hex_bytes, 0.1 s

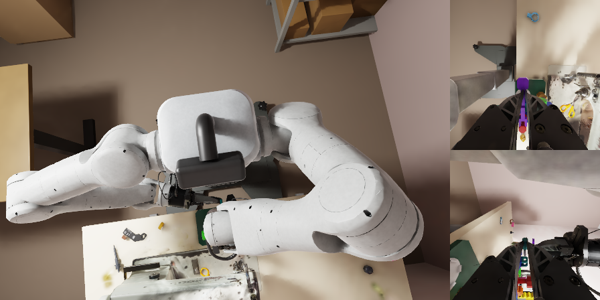R -23 898 -32, 99 0 -11, 0 -100 5, 10. L 39 865 -85, 10 99 -2, 16 -4 -99, 7. Camera 1047, 0 99 16, 100 0 0

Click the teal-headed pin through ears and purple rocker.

800800800800800800FFF7FB8028157FA7E6817FFF
